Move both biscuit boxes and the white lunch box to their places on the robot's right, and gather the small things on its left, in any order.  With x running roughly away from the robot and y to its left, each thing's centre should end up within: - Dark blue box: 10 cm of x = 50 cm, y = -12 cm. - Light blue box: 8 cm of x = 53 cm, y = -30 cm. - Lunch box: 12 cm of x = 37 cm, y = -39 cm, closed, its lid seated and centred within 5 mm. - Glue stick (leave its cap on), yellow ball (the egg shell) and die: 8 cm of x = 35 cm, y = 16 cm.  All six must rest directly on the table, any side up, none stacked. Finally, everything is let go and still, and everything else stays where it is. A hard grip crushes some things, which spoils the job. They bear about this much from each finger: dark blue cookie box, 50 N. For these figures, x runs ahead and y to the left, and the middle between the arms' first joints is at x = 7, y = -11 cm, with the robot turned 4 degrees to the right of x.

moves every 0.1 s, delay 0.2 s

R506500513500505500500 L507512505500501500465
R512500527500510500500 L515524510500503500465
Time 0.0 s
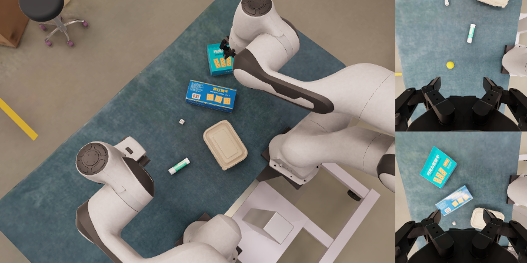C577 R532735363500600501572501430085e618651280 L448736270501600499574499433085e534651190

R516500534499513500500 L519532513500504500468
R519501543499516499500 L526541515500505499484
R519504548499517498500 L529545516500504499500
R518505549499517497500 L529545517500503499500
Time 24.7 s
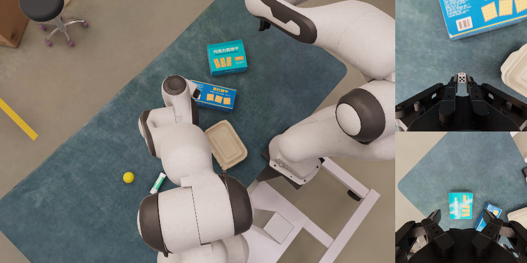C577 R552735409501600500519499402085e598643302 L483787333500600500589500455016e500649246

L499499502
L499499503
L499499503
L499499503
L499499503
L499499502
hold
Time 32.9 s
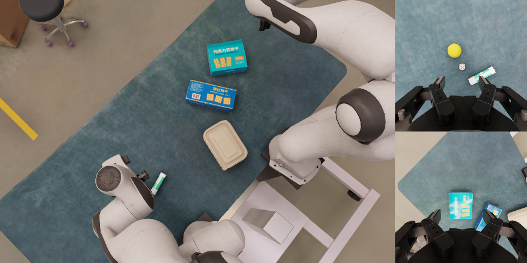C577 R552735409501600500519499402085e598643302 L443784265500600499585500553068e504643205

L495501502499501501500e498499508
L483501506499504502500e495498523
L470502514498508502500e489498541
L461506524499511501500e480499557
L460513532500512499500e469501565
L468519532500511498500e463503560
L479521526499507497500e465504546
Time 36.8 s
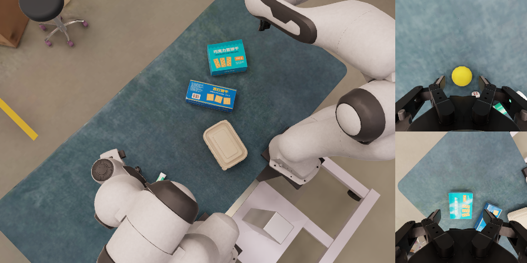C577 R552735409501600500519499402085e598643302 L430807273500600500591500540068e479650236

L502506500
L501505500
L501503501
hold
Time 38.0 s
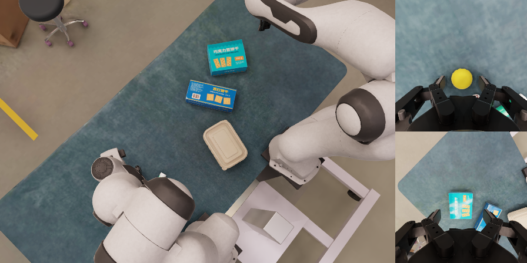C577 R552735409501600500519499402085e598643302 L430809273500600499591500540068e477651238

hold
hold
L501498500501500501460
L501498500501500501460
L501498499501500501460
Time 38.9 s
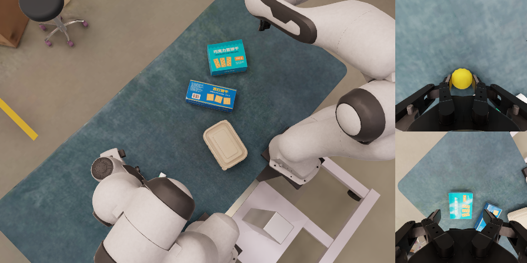C577 R552735409501600500519499402085e598643302 L430809273500600499591500540040e477651238

L501499499
hold
hold
hold
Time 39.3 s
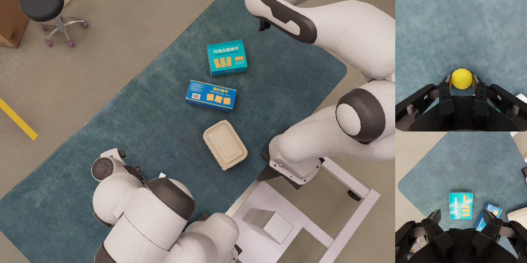C577 R552735409501600500519499402085e598643302 L430808273500600499591501540040e478651237

L501492499
L500484499
L501467499
L501452499
L501458499
L501470499
L503486498
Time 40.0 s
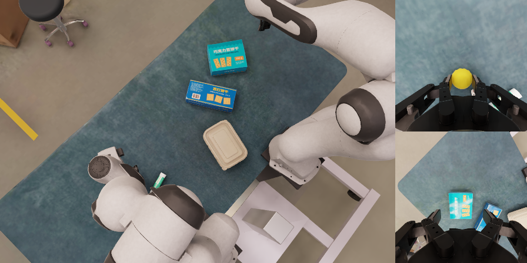C577 R552735409501600500519499402085e598643302 L430801274500600499591500540040e483648233

L503498497
L503504498
L501505499
L500504500
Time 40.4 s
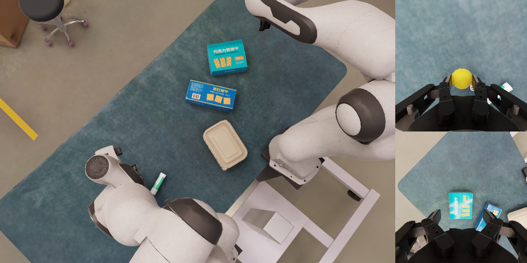C577 R552735409501600500519499402085e598643302 L430794273499600500591501540040e490645228

L499503501
L498503501
L498503502
L498503502
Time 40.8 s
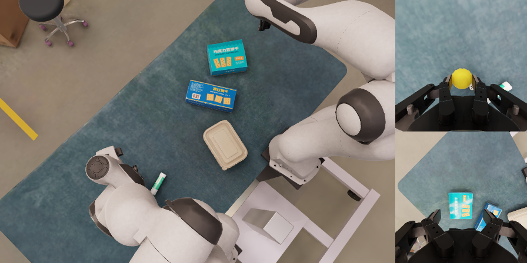C577 R552735409501600500519499402085e598643302 L431795273500600499591501540040e490645228

L498503502
L497502502
L497501503
L497500503
L497499502
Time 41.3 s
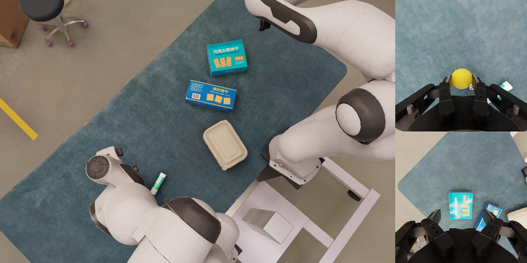C577 R552735409501600500519499402085e598643302 L431795273500600499591500540040e489645228

hold
hold
hold
hold
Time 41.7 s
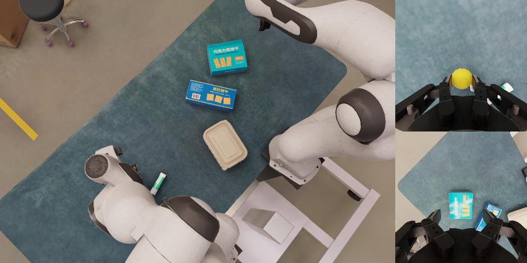C577 R552735409501600500519499402085e598643302 L430795273500600499591500540040e488645229

hold
L506500485
L510500471
L513500462
L516501453
L517500449501502501490
L518499450
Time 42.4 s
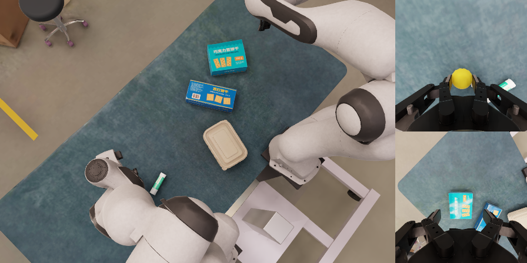C577 R552735409501600500519499402085e598643302 L431797268502600498591499542040e488645228

L517507459502502501490
L514516468502502502490
L510519481502502502490
L507522489
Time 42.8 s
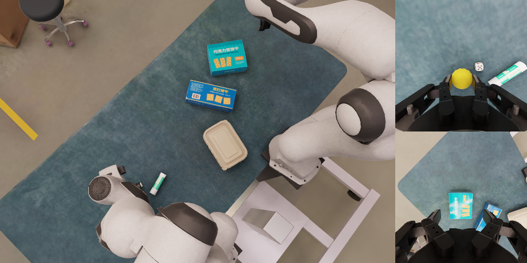C577 R552735409501600500519499402085e598643302 L435801256503600497591499542040e489645225

L504520494
L503518496
L502513497
L501509499
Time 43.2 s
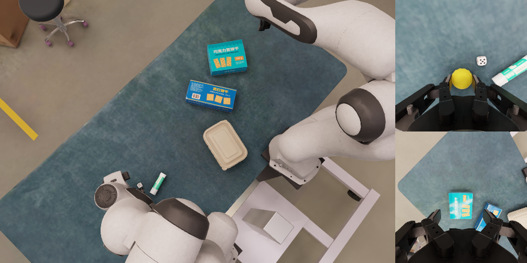C577 R552735409501600500519499402085e598643302 L437805252502600498591499542040e486646227

L500504501
L499502501
L498501501501502501518
L498501501501502501518
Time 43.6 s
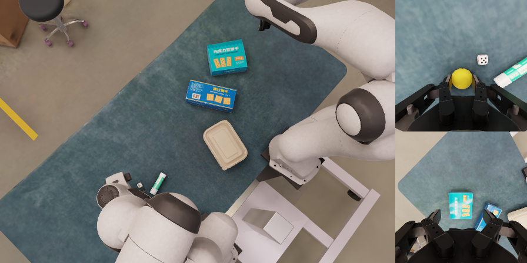C577 R552735409501600500519499402085e598643302 L438808252502600498591499542040e482647229

L499501500501501500518
L500501500500501500511
hold
hold
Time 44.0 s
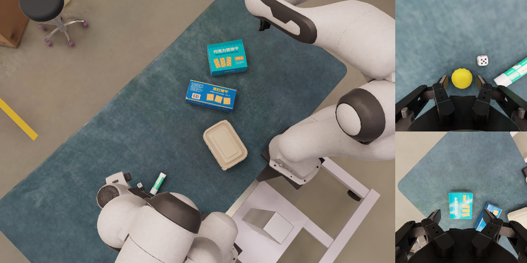C577 R552735409501600500519499402085e598643302 L438808252501600498591499540058e482647230

hold
hold
hold
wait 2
L499481499
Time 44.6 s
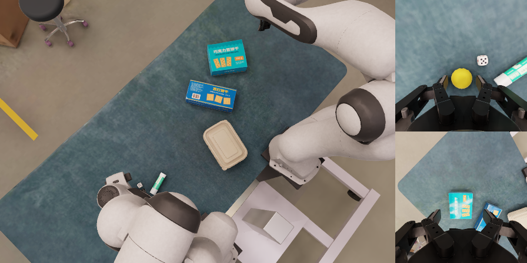C577 R552735409501600500519499402085e598643302 L438808252502600498592499540058e482647230

L500462500
L501449501
L503438503
L505435503502498501500
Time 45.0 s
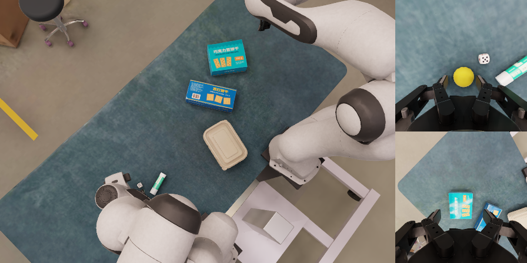C577 R552735409501600500519499402085e598643302 L437806251502600497592499538058e484647227

L508436501502498501500
L510453499502498501492
L510470497502498501492
L511485496501498501493
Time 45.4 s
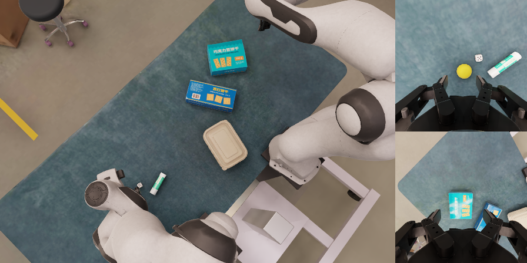C577 R552735409501600500519499402085e598643302 L435791253502600497592499539057e499643217

L512495494
L513498494
L512498495
L510497496
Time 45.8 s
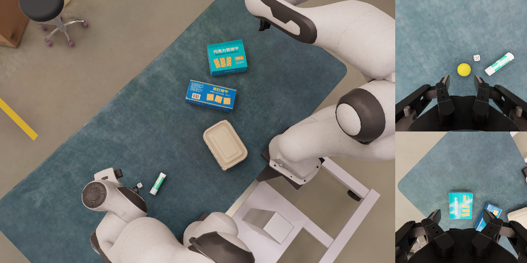C577 R552735409501600500519499402085e598643302 L435786253501600498592500539050e506642212

L506495497
L504494499
L501495500
L500497500
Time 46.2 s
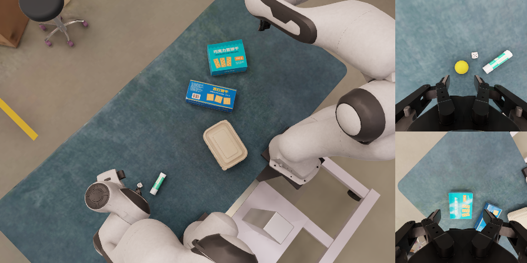C577 R552735409501600500519499402085e598643302 L437786252502600498592499540050e508642211

hold
L499502500
L499503500
L499503500
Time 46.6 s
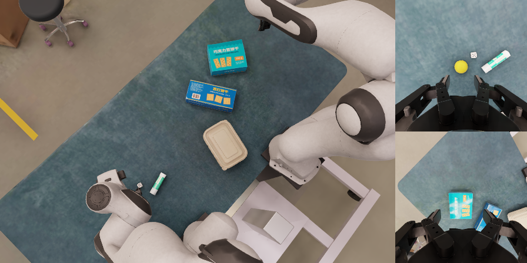C577 R552735409501600500519499402085e598643302 L438785252501600499592500540050e510643209

L498503500
L498503500
L499503500
L499503500
L499503500
L499503500
L499502501
L498502501
L497500501
L497500502
